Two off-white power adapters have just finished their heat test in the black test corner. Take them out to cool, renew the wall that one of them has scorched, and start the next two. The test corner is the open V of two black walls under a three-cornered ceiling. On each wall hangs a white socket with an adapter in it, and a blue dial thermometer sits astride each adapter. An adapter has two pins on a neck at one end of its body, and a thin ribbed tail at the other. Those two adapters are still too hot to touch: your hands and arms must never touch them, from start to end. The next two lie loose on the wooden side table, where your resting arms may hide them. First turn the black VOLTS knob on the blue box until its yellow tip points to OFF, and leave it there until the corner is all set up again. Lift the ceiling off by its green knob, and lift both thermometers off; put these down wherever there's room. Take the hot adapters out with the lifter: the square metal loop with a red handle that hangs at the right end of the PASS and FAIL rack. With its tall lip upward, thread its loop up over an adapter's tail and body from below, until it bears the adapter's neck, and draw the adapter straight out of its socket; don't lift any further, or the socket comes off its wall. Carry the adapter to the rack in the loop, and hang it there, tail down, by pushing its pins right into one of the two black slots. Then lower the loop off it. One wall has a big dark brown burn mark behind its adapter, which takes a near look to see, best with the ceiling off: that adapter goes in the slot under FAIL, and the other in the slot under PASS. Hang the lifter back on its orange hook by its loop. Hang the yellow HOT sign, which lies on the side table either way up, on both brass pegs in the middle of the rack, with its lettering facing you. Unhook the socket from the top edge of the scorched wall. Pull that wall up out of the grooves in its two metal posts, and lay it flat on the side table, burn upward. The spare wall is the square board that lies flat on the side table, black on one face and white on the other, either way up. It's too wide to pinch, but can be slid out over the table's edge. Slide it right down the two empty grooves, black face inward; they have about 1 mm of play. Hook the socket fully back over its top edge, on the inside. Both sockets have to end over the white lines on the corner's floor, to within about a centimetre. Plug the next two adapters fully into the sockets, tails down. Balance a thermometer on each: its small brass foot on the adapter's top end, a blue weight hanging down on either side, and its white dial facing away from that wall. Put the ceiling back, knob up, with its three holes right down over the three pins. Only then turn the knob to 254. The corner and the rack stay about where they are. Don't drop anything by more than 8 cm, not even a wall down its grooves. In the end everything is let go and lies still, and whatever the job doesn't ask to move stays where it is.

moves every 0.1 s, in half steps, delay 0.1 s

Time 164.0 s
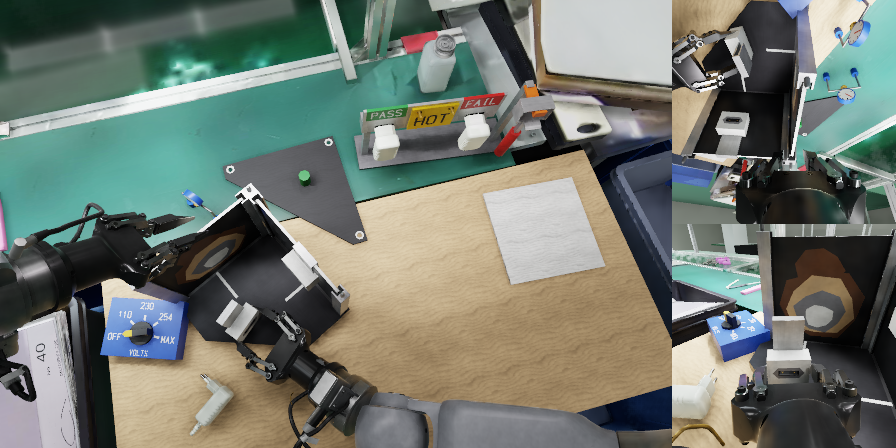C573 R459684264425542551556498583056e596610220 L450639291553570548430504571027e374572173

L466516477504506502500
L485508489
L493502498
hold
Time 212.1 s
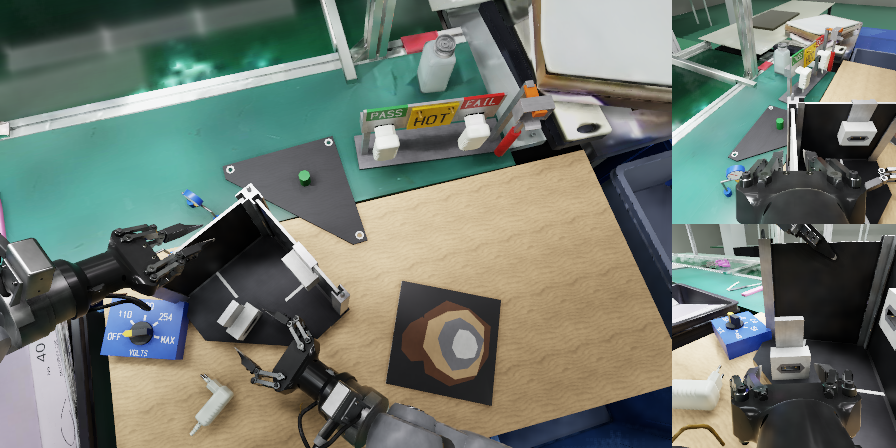C573 R462682262425542551556499583073e603660190 L452649292559563552567498426027e389549181

R485510513 L468464470
R488508511 L472468472
R497504508e502482517 L485482484
Re505482514 L497494494
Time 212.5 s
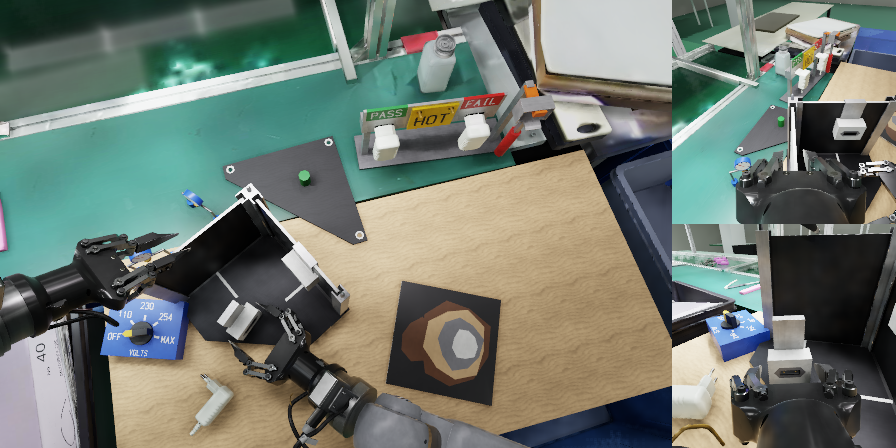C573 R459684264425542551556499583073e600659193 L446642287558563552567499426027e392545174

R503500503 L503500497
L503500497
L502500496
L502500496
L503500497
L503500497
L503500497
L503500497
L503500497
L503500497
hold
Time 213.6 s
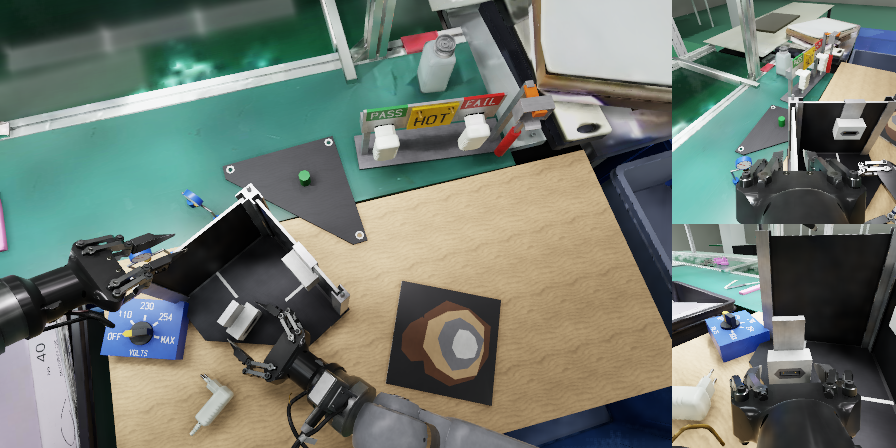C573 R458684264425542552556499583073e600657195 L445642287558563552567499426027e392544173

R500500500500500500460
R500500500500500500460
R500500500500500500460
R500500500500500500460
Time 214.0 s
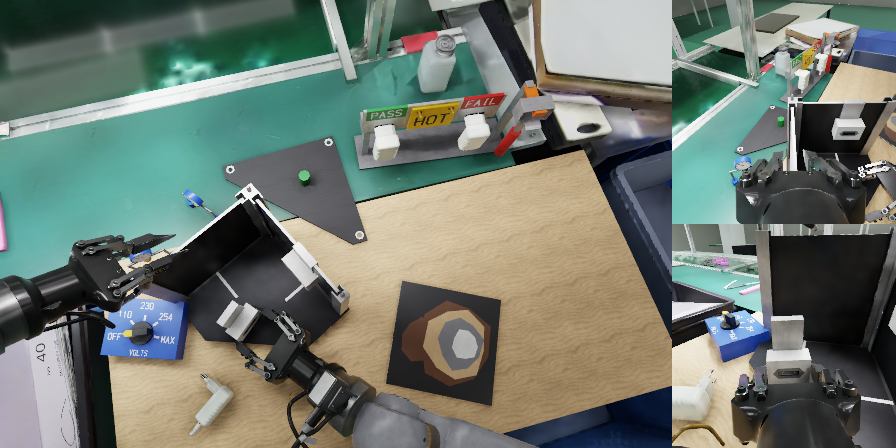C573 R459684264425542552557499582056e600657195 L446642287558563552567499426027e392544173

R500500500500500500460
R500500500500500500460
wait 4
R501468504499502499490 L488480484499496501500
R500436508499502496490 L476458470499494501500
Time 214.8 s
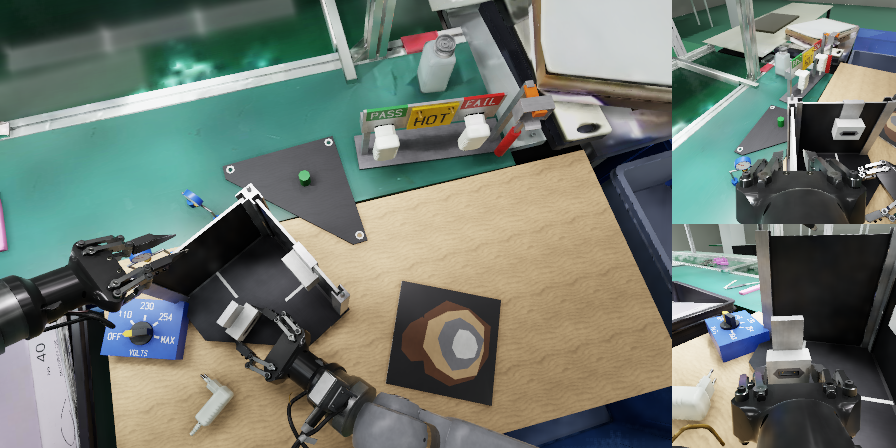C573 R459684265426543552557499582056e600656196 L445642286558563552567498426027e393544171

R491394519500504494490 L465450461500492503500
R487374525499506493490e468446569 L458456454501490501500
R486366529499508493490e478388595 L459474451500490500500
R490370533501510489490 L460488455501490499500
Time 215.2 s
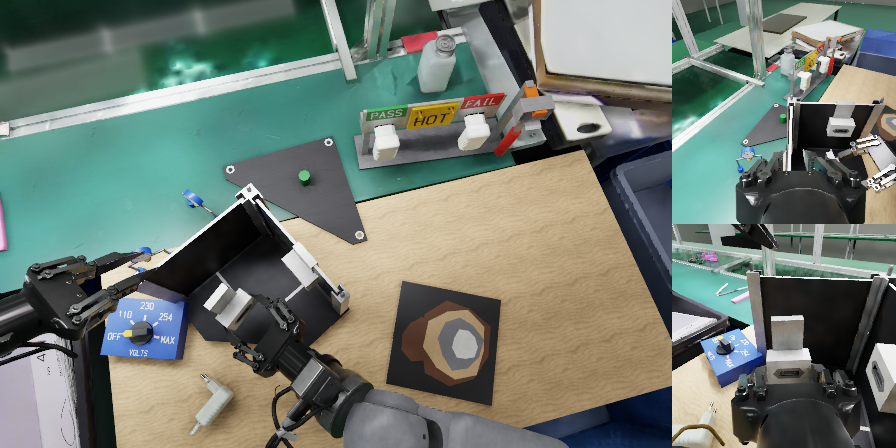C573 R459666269431549554561499579056e596648205 L438633278555564554571499430027e398539159

R484394530502510490490 L461508454503490497500e504508442
R479416530502510496490e466412552 L459524451503490497500e498514448
R479454527501510501490e471442534 L459544451504490496500
R477474529506512503490 L456556454507490496500
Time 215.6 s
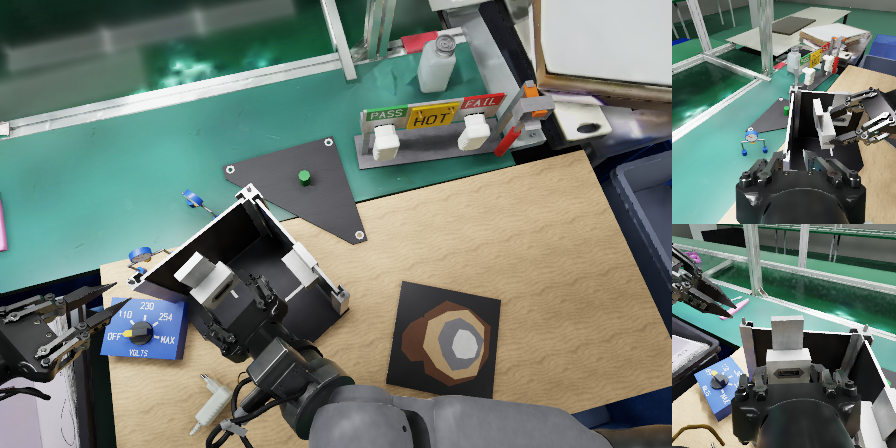C573 R456647275438552559567496574056e590628219 L431636268553561559575498434027e400539149

R474512518504512507490 L467554463504492496500
R467526514505510512490e477498510 L476544473503492497500
R475538509502508509490e485484511 L485522489
R484526509505506506490 L494508497
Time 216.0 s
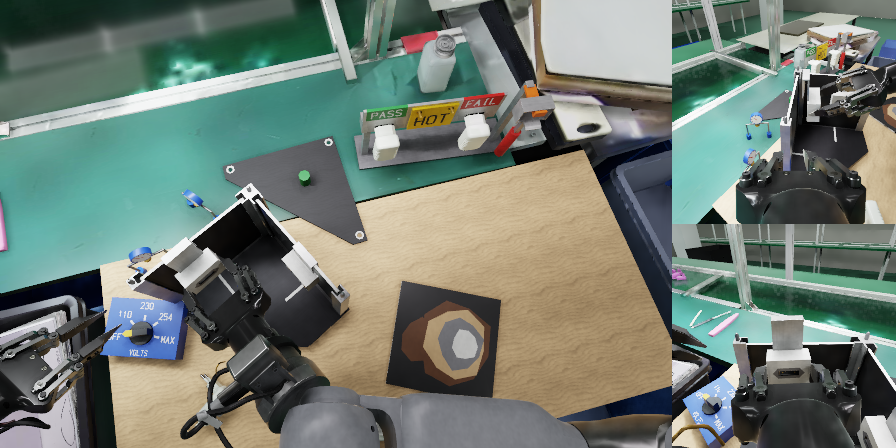C573 R451649279440547565573498568056e585627222 L425645261551558564578499438027e398541146

R491510505503504503490 L497500503
R494506497e496494504 L497500503
R494498497e498490504 L497500503
R497496500 L497500503
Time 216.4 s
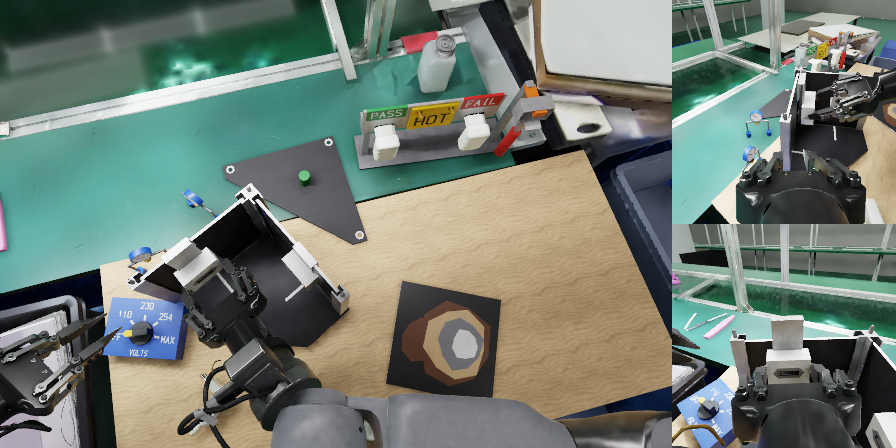C573 R449651280441545568575498566056e584626223 L425645261551558564579498438027e398542146

R499498499 L497500503
R497498497
R496496498
R497496500
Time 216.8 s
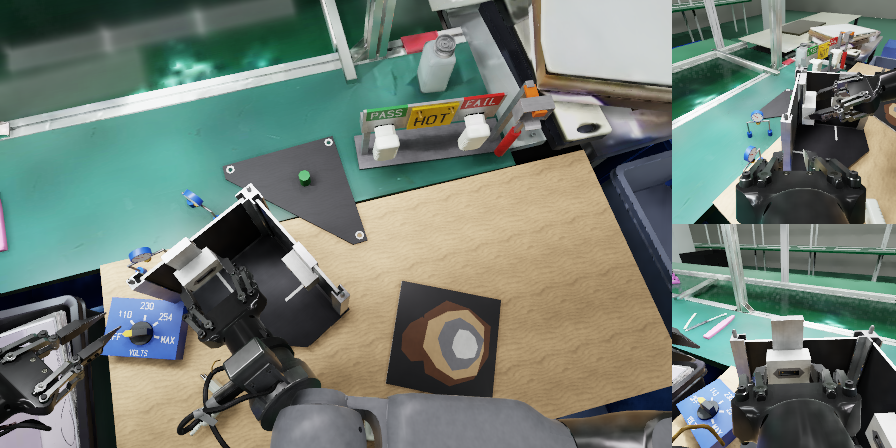C573 R449651280441545568575498566056e584625223 L424645261551558564579499439027e398542146

R497496497
R497496497
R497496497
R497496497
R497496497
R497496500
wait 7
R497500506
R492502510
R492502512
R494500514500500503490e497474508
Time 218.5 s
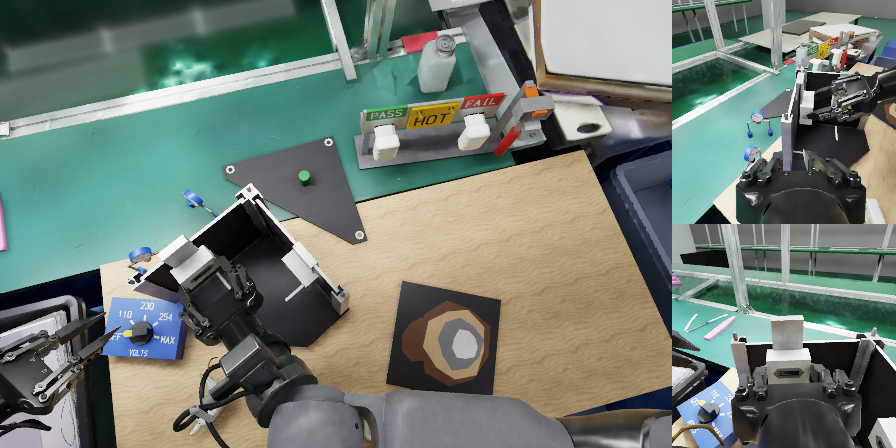C573 R448651281441545567575499566056e583624223 L424645261550558564579499439027e398542146

R494502514e497470508
R496504514
R495506510
R495504507
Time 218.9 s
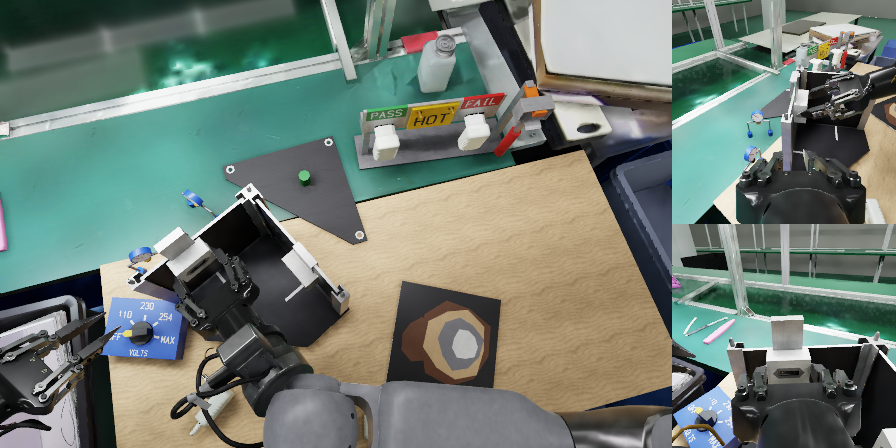C573 R446651284440544567575500566056e582621225 L424645261550558564579499439027e398542146

R498512504
R500518503
R501522501e500500500
R500500500
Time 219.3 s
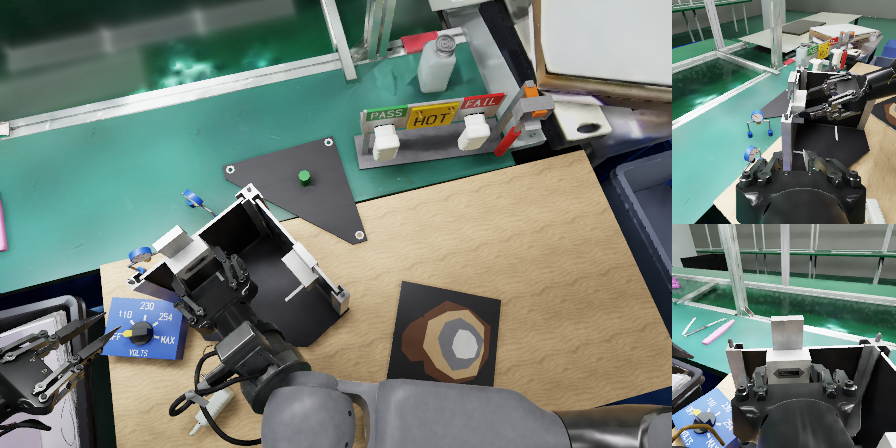C573 R446651285440543568575500566056e581621225 L424645261550558564579499439027e398542146

R500500500
R497494500
hold
R499506499
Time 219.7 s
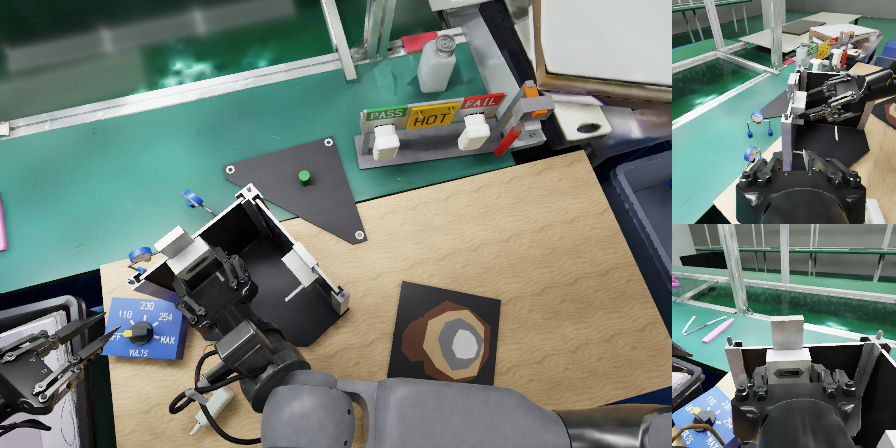C573 R446652285441544567575500566056e581620225 L424645261550558564579499439027e398542146

R499512499
R499514499
R499518499501500501490
R500520500
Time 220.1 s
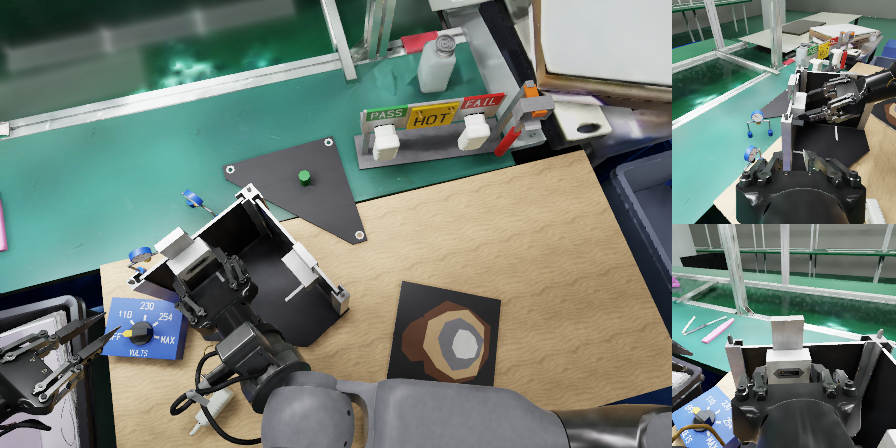C573 R446653285440543568575499566056e581621225 L424645261550558564579499439027e398542146

R500520500
R501518501
R501518501
R501518501
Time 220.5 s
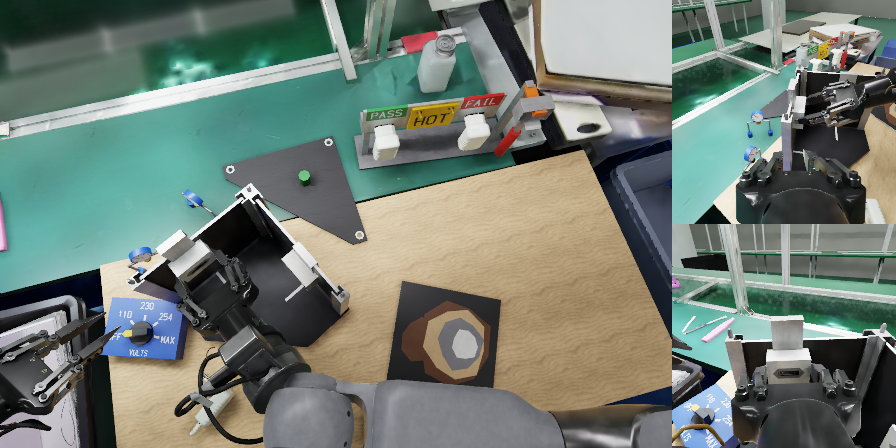C573 R445655284440542568575499566056e581622225 L424645261550558564579499439027e398542146

R501518501501500501490
R501518501
R500500500
R500500500
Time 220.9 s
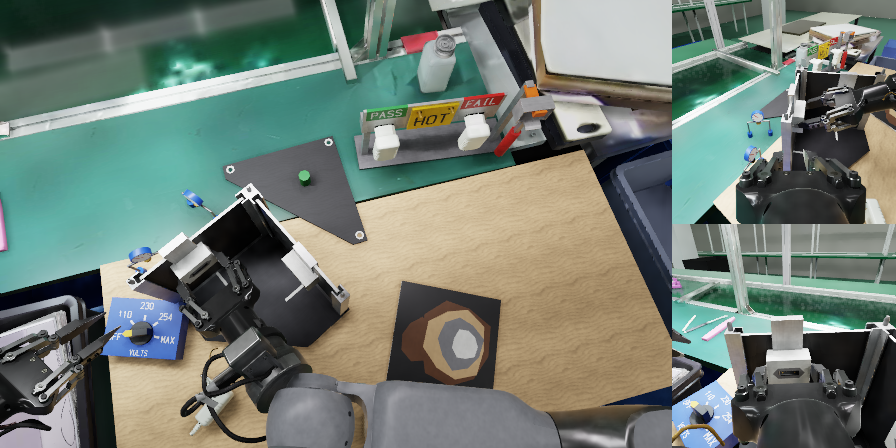C573 R445657284440541568575500567056e581624224 L424645261550558564579499439027e398542146

hold
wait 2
R499494499
R499488499
R507478493
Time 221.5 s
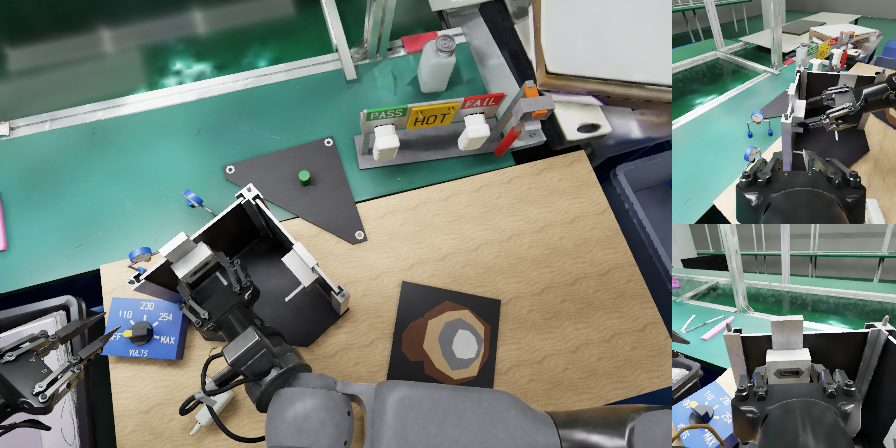C573 R445657284440542568575500566056e581623224 L424645261550558564579499439027e398542146

R513470488499500499490
R516474488
R513478491499500499490
R509492492
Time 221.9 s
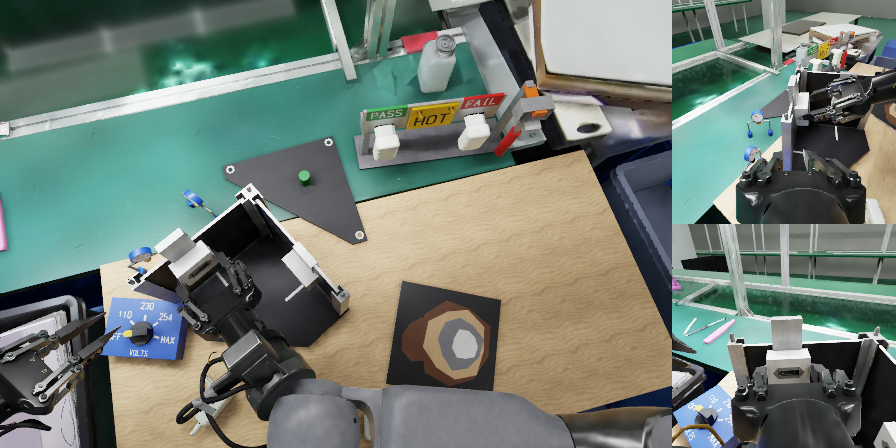C573 R447652283440543568575500566056e583621224 L424645261550558564579499439027e398542146

R504496499
hold
hold
hold
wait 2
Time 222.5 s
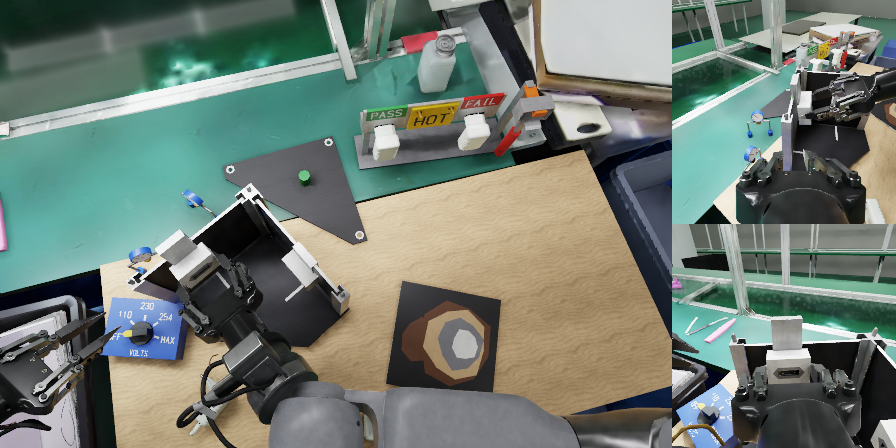C573 R448651282440543567575500566056e583621224 L424645261550558564579499439027e398542146

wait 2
R497500506504500502490
R495500510507502505490
R494504511507502505490
R492508510506502503490
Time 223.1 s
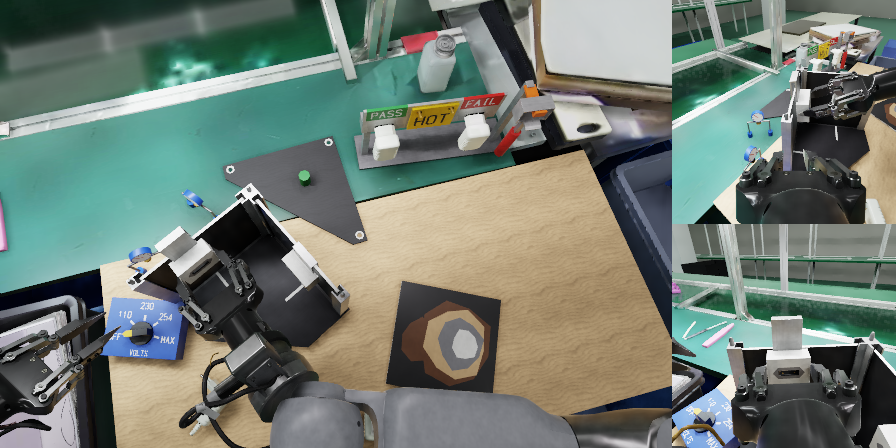C573 R448650284440540570575499566056e583621224 L424645261550558564579499439027e398542146

R491506508
R491506505
R496512504
R496518501
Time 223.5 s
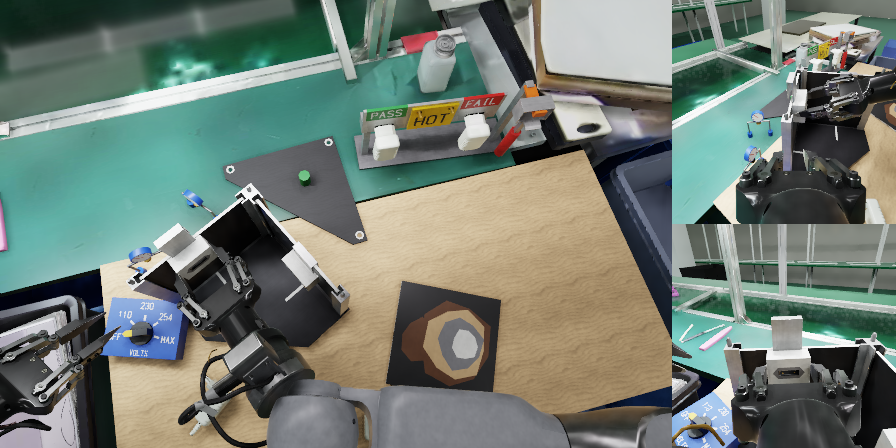C573 R447651285440538571576498565056e582622224 L424645261550558564579499439027e398542146

R496524501
R499528501499500501490e497528494
R500528503e499532493
R501528501
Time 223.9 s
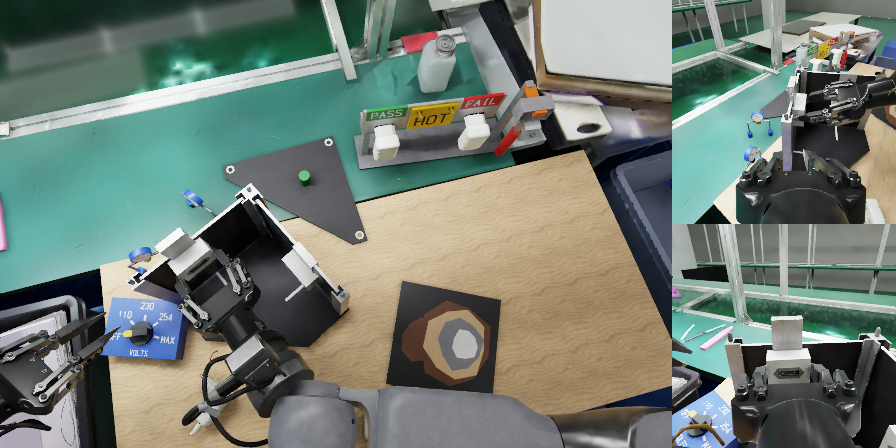C573 R446654285439537571576499565056e582625224 L424645261550558564579499439027e398542146

R503522503501502501490
R503524503
R503522503
R501514501
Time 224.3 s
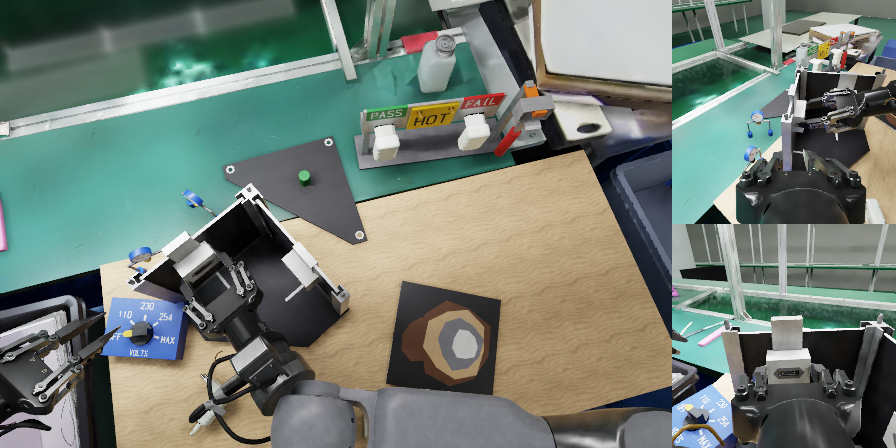C573 R446658285440536571576499565056e582628223 L424645261550558564579499439027e398542146

R500514500
R500516500501500501490
R500516500e502524490
R501518499e502526490
